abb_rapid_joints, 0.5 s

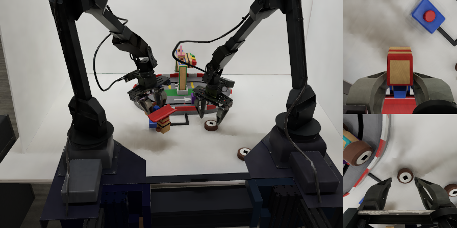R joints 35 20 36 -3 34 83, 268 -95 46, 1 1 -100, -71 -70 -2, 66. L joints -35 -5 48 -16 46 -62, 187 108 125, -10 -17 -98, 61 -79 7, 31. Camera -723 124 713, 84 -6 -55, -7 -100 0
T_ROB_R: MoveAbsJ [35.0,19.8,35.8,-2.7,33.7,83.5], vmax, fine, tool0;
T_ROB_R: g_MoveTo 66.2;
T_ROB_L: MoveAbsJ [-34.6,-5.0,48.3,-15.6,46.4,-62.5], vmax, fine, tool0;
T_ROB_L: g_MoveTo 31.2;

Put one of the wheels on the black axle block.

T_ROB_R: MoveAbsJ [35.1,20.6,36.1,-2.9,33.6,83.7], vmax, fine, tool0;
T_ROB_R: g_MoveTo 67.4;
T_ROB_L: MoveAbsJ [-34.7,-5.3,47.7,-15.3,46.7,-62.8], vmax, fine, tool0;
T_ROB_L: g_MoveTo 0.0;
